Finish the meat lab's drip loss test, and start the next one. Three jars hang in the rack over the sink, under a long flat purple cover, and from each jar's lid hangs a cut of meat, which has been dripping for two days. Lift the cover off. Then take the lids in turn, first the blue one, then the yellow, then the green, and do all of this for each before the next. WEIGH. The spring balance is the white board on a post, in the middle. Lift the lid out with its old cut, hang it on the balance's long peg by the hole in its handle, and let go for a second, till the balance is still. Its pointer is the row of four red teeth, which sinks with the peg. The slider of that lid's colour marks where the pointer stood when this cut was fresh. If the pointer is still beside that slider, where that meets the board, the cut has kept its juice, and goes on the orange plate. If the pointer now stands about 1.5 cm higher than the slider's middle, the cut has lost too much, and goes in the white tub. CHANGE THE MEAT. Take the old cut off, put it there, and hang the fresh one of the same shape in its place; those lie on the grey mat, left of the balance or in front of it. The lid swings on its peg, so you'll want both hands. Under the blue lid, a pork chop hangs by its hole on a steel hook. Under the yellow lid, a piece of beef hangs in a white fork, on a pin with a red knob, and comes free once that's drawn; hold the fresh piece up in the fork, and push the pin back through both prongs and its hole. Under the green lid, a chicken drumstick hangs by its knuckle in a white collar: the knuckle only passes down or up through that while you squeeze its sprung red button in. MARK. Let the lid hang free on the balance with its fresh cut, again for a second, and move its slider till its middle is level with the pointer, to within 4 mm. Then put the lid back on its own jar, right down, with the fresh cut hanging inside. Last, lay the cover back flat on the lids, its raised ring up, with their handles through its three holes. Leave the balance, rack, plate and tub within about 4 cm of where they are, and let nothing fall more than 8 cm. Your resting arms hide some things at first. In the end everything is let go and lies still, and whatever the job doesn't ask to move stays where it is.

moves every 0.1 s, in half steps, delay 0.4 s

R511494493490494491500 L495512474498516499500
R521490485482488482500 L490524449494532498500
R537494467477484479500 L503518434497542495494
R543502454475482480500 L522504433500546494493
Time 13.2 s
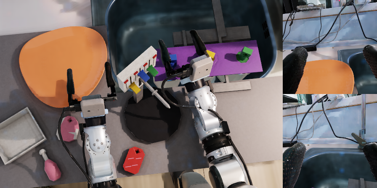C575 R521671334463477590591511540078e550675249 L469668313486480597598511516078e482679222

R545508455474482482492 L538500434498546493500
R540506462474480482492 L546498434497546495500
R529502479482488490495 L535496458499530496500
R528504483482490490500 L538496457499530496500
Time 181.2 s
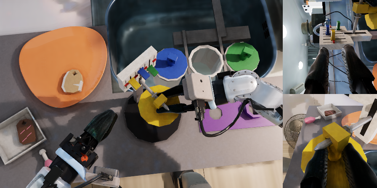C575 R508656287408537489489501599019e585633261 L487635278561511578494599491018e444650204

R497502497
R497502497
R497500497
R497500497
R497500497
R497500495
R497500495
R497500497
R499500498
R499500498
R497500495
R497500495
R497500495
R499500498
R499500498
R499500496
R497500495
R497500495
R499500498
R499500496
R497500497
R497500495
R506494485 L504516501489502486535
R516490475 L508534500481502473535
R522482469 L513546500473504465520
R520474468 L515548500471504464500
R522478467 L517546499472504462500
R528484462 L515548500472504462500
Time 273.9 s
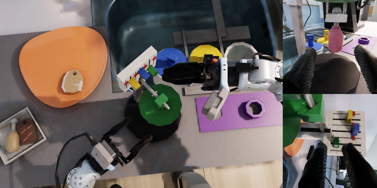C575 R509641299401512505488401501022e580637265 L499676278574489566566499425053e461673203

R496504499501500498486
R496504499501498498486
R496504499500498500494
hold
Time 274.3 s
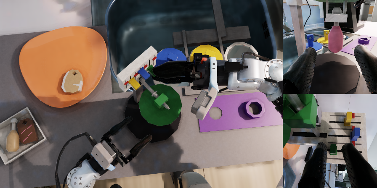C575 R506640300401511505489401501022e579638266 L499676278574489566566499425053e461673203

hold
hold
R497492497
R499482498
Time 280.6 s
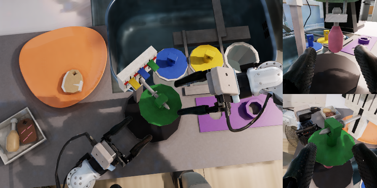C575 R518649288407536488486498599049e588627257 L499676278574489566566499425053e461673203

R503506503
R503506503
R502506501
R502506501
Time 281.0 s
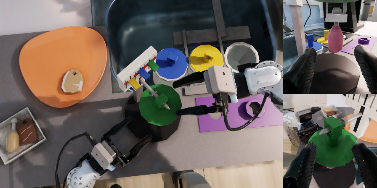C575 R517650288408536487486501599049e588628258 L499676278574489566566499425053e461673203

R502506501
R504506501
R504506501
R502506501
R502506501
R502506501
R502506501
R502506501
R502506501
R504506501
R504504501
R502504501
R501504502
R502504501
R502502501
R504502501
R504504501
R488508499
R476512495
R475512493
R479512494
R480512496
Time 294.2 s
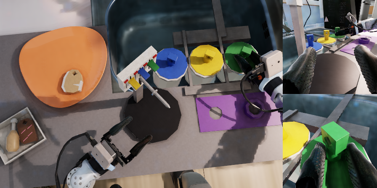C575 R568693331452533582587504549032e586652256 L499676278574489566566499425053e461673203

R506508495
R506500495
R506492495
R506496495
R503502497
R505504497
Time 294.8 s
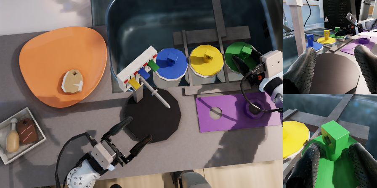C575 R568693331452533582587504549040e586652256 L499676278574489566566499425053e461673203

R505504497
R505504497
R507504498
R507504498
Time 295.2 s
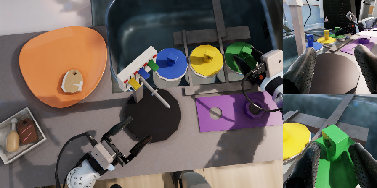C575 R568691331452533581587504550040e587651255 L499676278574489566566499425053e461673203

R507504498
R507504498
R507504498
R507504498
R504504499
R502504499
hold
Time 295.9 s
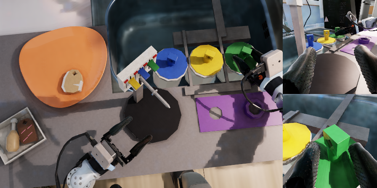C575 R568691331452533581587504550040e587651255 L499676278574489566566499425053e461673203

hold
hold
Re503522484
Re500546471
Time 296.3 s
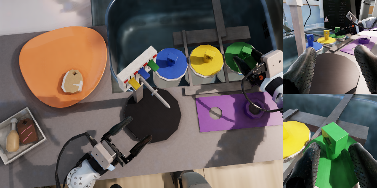C575 R569692330452534581587504550040e587653254 L499676278574489566566499425053e461673203

R505490506e489564466
R506486508e472566475
R513488506e459562484
R520490504502504494500
R522490502502504494500
R508492500
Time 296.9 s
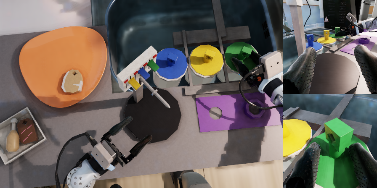C575 R567693330451534580586505550040e585660251 L499676278574489566566499425053e461673203

R496494499
R492494500
R492494500
R492494500
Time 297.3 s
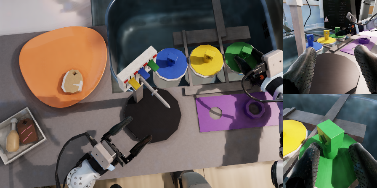C575 R570693331454535582588504548040e581665250 L499676278574489566566499425053e461673203

R492494500
R492494500
R492494500
R492494500
R492494500
R492496498
R496498499
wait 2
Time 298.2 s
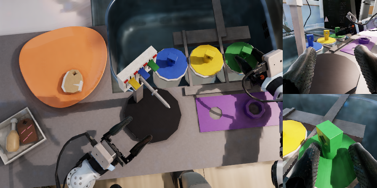C575 R570692331454535582588503548040e581665250 L499676278574489566566499425053e461673203

hold
R511488476498498499528
R522474452499498498528
R524460447500496500515
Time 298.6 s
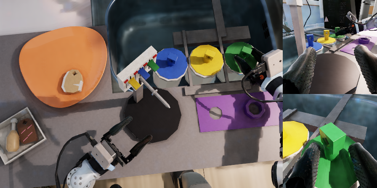C575 R569692331453535581587503549040e581665249 L499676278574489566566499425053e461673203

R515456444499490498500
R515466436492484493500
R511474441490484493500
R509476440490482493500
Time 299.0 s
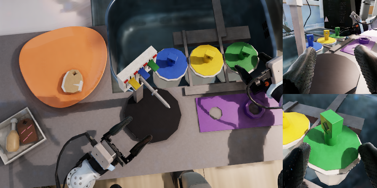C575 R573692325453538580587502550066e585665244 L499676278574489566566499425053e461673203

R514480433488482490500
R514482437488484490500
R512480439490482491500
R514480437488482490500
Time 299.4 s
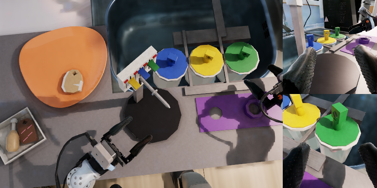C575 R576688313449546573582500557067e592661235 L499676278574489566566499425053e461673203

R516482440488484490500
R510482467495490494500
R510484474497494497500
R512488472495494494500
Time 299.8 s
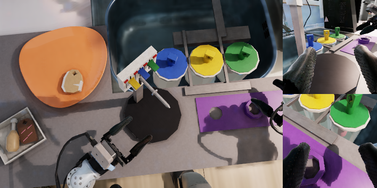C575 R579686301445556562575500566067e597656228 L499676278574489566566499425053e461673203

R513490470495494494500
R509490476497494495500
R510490480497496497500
R511492484497496495500
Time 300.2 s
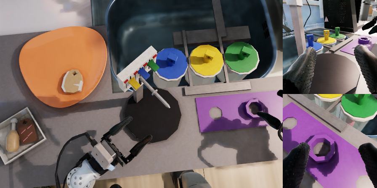C575 R581685292444563554570501572067e599651223 L499676278574489566566499425053e461673203

R511492484
R511494484499498496500
R511494484499498496500
R511496491
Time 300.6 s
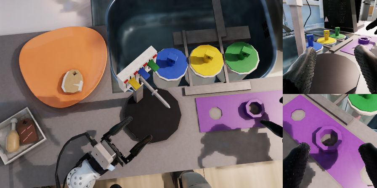C575 R581684289443565550567501575067e600649221 L499676278574489566566499425053e461673203

R510496495
R509498498
R509498498
R509500498
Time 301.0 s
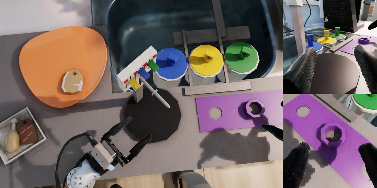C575 R581683286443566548565502576067e600648219 L499676278574489566566499425053e461673203

R509500498
R509500498
R511500499
R511500499
R509498498
R509498498
R506500500
R506500500
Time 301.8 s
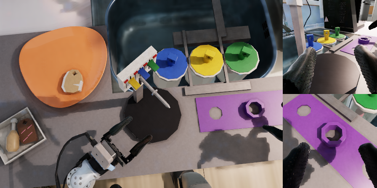C575 R582683286443567548565501576067e600648219 L499676278574489566566499425053e461673203

R506500500
R506500500
R506500500
R506500500
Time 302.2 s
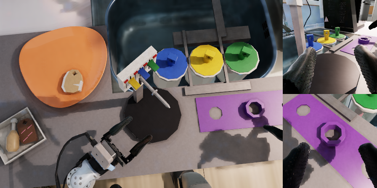C575 R582683286443567548565501576067e600647219 L499676278574489566566499425053e461673203

R504500499
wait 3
R483520514500498500500
R467540528
R468540522
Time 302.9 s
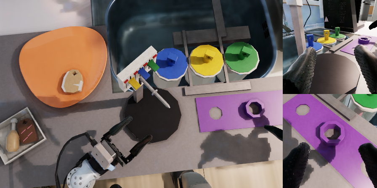C575 R582683286443567548565501576067e600648219 L499676278574489566566499425053e461673203

R474542517
R474544517496498499500
R472544519
R475544514
R483530508
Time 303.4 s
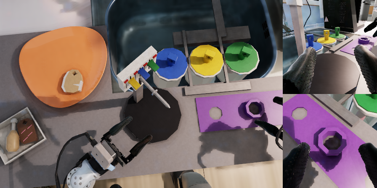C575 R578687290443566548564500576067e600650223 L499676278574489566566499425053e461673203

R491516503
R496506501500498500468
R496502501500498500468
R495500503500500500481
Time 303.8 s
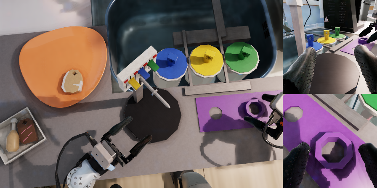C575 R573694293443567547564501577067e598654227 L499676278574489566566499425053e461673203

R495500503500500500488
R494500500499498502488
R494500500500498500488
R494484500
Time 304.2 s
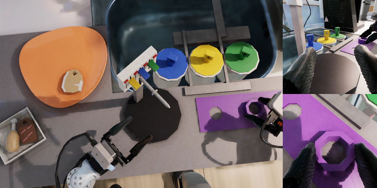C575 R574695293443567547564501577048e598654227 L499676278574489566566499425053e461673203

R496468501
R495436503
R493412504
R491432503
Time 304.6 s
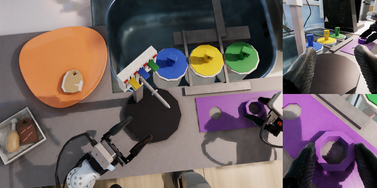C575 R573695293443568547564501577048e598653227 L499676278574489566566499425053e461673203

R491464503503500505490
R491486502
R493492502
R493494502
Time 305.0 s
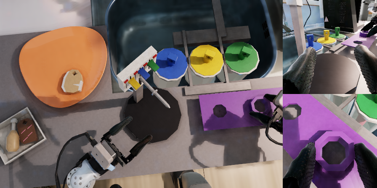C575 R574686293445569546564500577048e600650227 L499676278574489566566499425053e461673203

R495496503
R495496503
R495496503
R495494503
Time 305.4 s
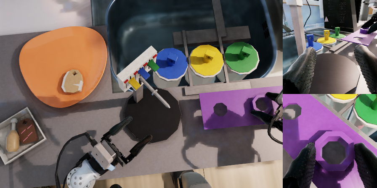C575 R574683293444568547564500577048e600648227 L499676278574489566566499425053e461673203

R495494503
R495496503
R495496503
R495496503
R496496501
R496496501
R496496501
R496496501
R496496501
R496496501
R498496501
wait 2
R487478515
R477456529
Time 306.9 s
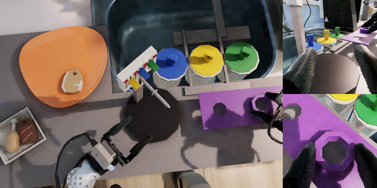C575 R573683293443568547564501577048e600648228 L499676278574489566566499425053e461673203

R468450538
R466460538
R463478541494502500490
R464492546492504500490
R461508549492504500490
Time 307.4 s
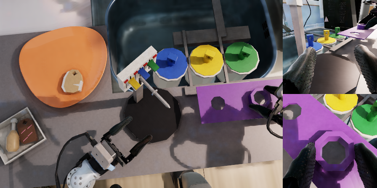C575 R570677297443567548564499577048e600647231 L499676278574489566566499425053e461673203

R462518549490504497490
R462522551491504495490
R466526552492504493490
R467526555492504493490
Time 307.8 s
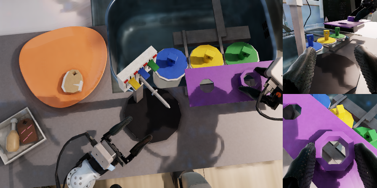C575 R562670306442565548563499578048e597644242 L499676278574489566566499425053e461673203

R470522554494504492490
R483518537496504493490
R489514530496504493490
R487508531500502494490
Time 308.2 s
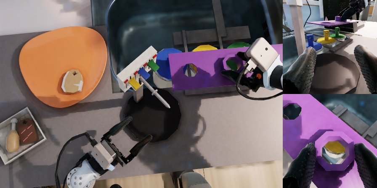C575 R551671318441565547563502577048e590645254 L499676278574489566566499425053e461673203

R482502532
R488504528
R492504521
R493508517
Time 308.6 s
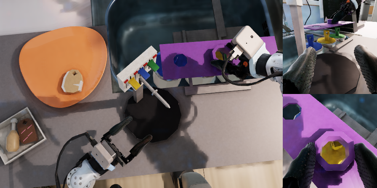C575 R548673323442568546564504576048e584646260 L499676278574489566566499425053e461673203

R494506513
R495506511
R497506510
R498508508
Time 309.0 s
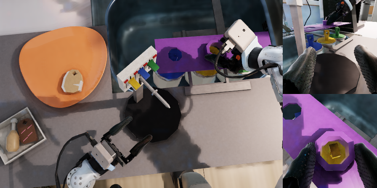C575 R545675327443568546565504576048e580646263 L499676278574489566566499425053e461673203

R499506504
R499502504
R498496506
R496496505
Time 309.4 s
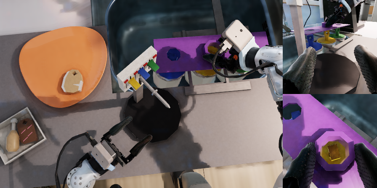C575 R545678327443568546565503576048e579647264 L499676278574489566566499425053e461673203

R499496504
R497494503
R497494503
R496492505
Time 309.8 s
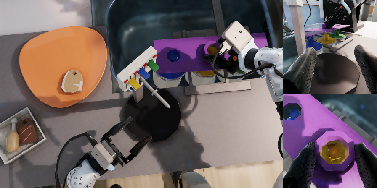C575 R545679327443568546565503576048e579647264 L499676278574489566566499425053e461673203

R499494504
R499494504
R499494504
R499494504
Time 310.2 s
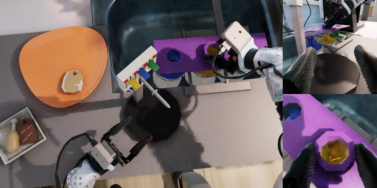C575 R545679327443568546565503576048e579647264 L499676278574489566566499425053e461673203

R499494504
R499494504
R499494504
R499494504
R499494504
R499494504
R497494503
R497494503
R499496502
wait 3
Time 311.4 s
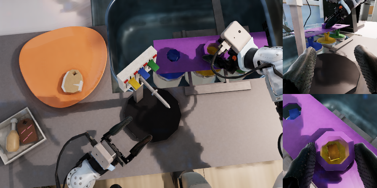C575 R545679328444569546565502576048e579647264 L499676278574489566566499425053e461673203

R498502501
R498508501
R498512501
R498518499
R501522498
R501524498
R501524498
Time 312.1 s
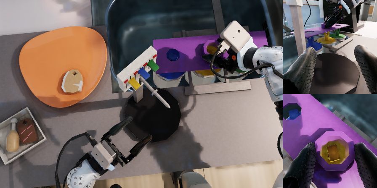C575 R544678328443568547564501577048e578647264 L499676278574489566566499425053e461673203

R501524498
R502516499
R502518499
R501520498
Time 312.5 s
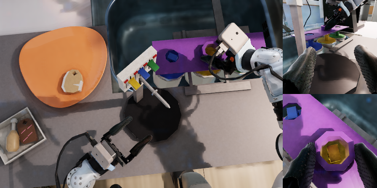C575 R544681328443568547564501577048e578649264 L499676278574489566566499425053e461673203

R501524498
R501524498
R503524497
R501524496
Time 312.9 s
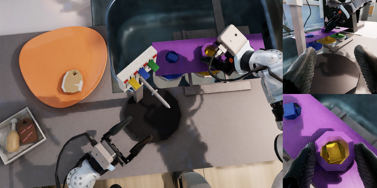C575 R544683328443568547564501577048e578649263 L499676278574489566566499425053e461673203

R501524496
R501524498
R501524498
R501524496
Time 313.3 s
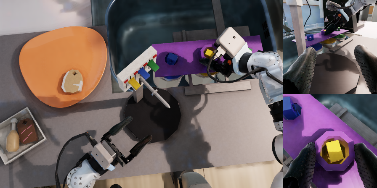C575 R544686328443568547564501577048e577651263 L499676278574489566566499425053e461673203

R501524496
R501524496
R501520496
R501514496
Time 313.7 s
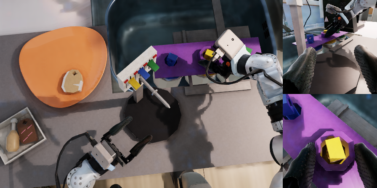C575 R544689328443568547564501577048e577652263 L499676278574489566566499425053e461673203

R501510496
R499508496
R499508496
R499508496
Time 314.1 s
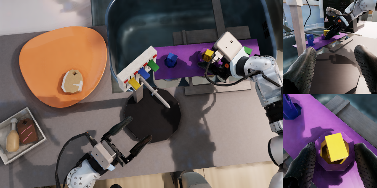C575 R544692328443568547564501577048e576653263 L499676278574489566566499425053e461673203

R499508496
R499508496
R499508496
R499506498
R501504498
R501504498
hold
R502504499
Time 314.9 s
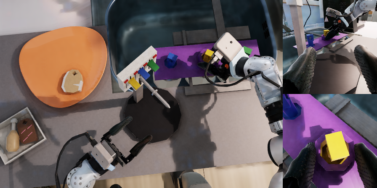C575 R544692328444568547564501577048e576653263 L499676278574489566566499425053e461673203

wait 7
R501502498498500499521
R501502498498500499521
R500500500498500499514
hold
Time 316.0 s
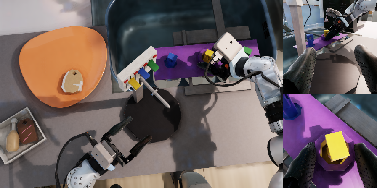C575 R544692328443568547564501577048e576653263 L499676278574489566566499425053e461673203

R498496501
R496496501
R498496501
R517462486
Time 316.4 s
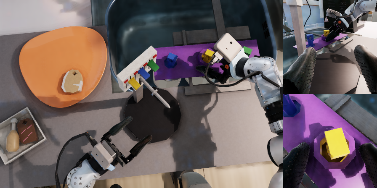C575 R544693328444569546565502576067e576653263 L499676278574489566566499425053e461673203

R536428469
R542402456
R534392454502496507500
R515426469502496509500
R498462487502498507500
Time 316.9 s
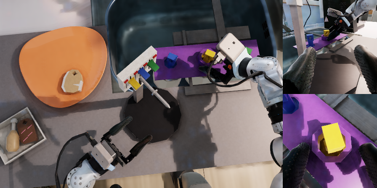C575 R550689326447571546565500576067e580651261 L499676278574489566566499425053e461673203

R490486497500500506500
R496490499
R498492501
R498490501
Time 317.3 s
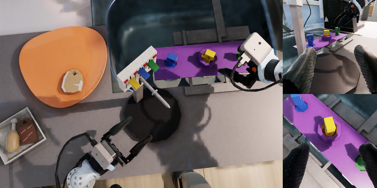C575 R555677320446570546565500576067e588646256 L499676278574489566566499425053e461673203

R498490501
R498490501
R498490501
R498490501
